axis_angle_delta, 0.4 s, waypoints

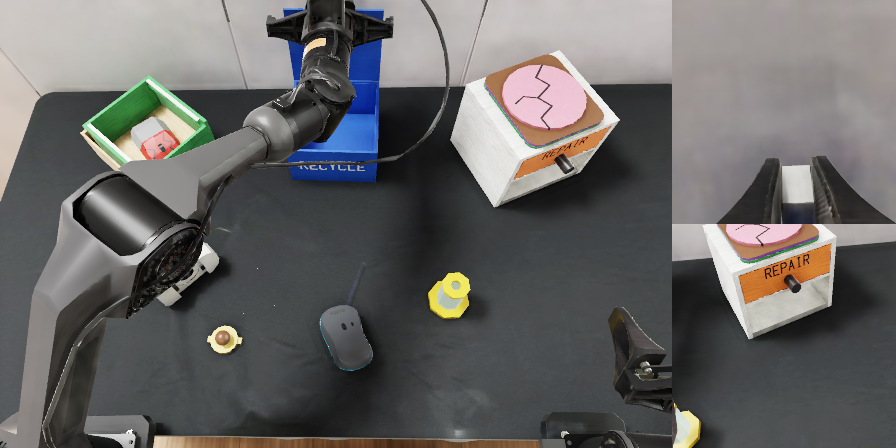R 118 -307 257, 88 -1 -47, -4 -100 -5, 100. L 588 14 243, 99 -5 -16, -5 -100 0, 12. Camera -1 -5 718, 44 3 -90, 0 -100 -3

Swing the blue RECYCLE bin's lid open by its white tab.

left position: 1.7 -0.1 0.0; rotation: -0.01 -0.93 -0.36 1.3; gripper: 0.8
